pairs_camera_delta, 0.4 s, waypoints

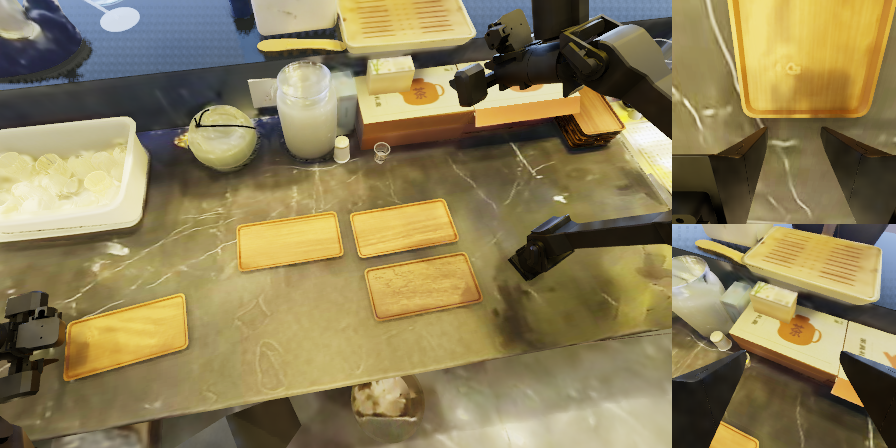R 267 -294 633, -38 -31 87, 86 -48 20, 86. L -577 250 657, 0 42 91, 26 87 -41, 49. Camera 732, 0 -42 -91

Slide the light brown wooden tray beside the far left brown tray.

R: position x=+0 y=+0 z=+0 rotation rx=+0.0 ry=-0.1 rz=-0.1 | L: position x=+3 y=+5 z=+15 rotation rx=+0.0 ry=+0.2 rz=+0.5 grip=+7
